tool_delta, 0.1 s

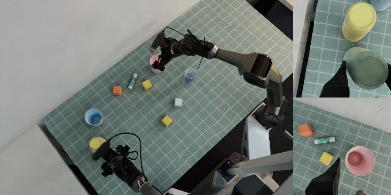R 59 1030 508, -43 88 21, 46 1 89, 100. L -138 1074 72, -28 93 23, 64 0 77, 63. Camera 1161, 0 96 29, 100 0 0

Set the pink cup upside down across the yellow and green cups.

R497500505499499499501 L500500500500500500459
